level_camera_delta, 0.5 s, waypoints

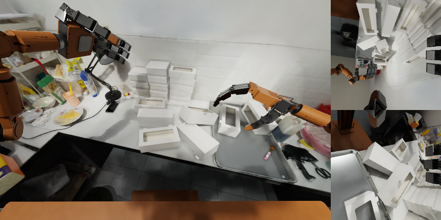R 351 394 346, -28 91 -32, 16 -28 -95, 114, tips -129 -30 147, -227 -163 111, -203 -195 108, -177 -221 95. L -200 143 508, 86 36 -36, -10 81 57, 121, tips -131 38 143, -217 178 106, -192 209 104, -161 232 93. Base. Head 0 45. Camera 708, 0 70 72, 100 0 0

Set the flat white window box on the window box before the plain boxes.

R500500500500500500500t501500500i501500500m500500500r501500500 L500500500500500500500t500499500i500500500m500500501r500500500 B519484507
